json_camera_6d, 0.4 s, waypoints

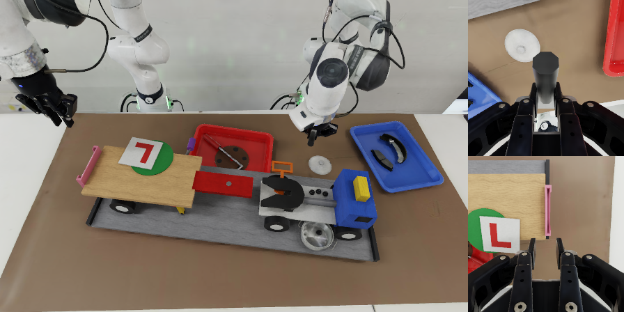R -435 -89 687, -4 58 81, -99 -11 3, 28. L 270 -71 924, 14 35 93, -94 -25 24, 20. Camera 907, 3 -58 -81
{"right": {"position": [-0.435, -0.089, 0.687], "rotation": [-0.113, 0.806, -0.582, -0.993, -0.114, 0.035], "gripper": 0.028}, "left": {"position": [0.270, -0.071, 0.924], "rotation": [-0.311, 0.904, -0.293, -0.940, -0.247, 0.237], "gripper": 0.020}}

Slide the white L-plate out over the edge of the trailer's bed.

{"right": {"position": [-0.435, -0.089, 0.687], "rotation": [-0.113, 0.805, -0.582, -0.993, -0.114, 0.035], "gripper": 0.028}, "left": {"position": [0.369, -0.102, 1.069], "rotation": [-0.325, 0.946, 0.013, -0.917, -0.318, 0.238], "gripper": 0.000}}
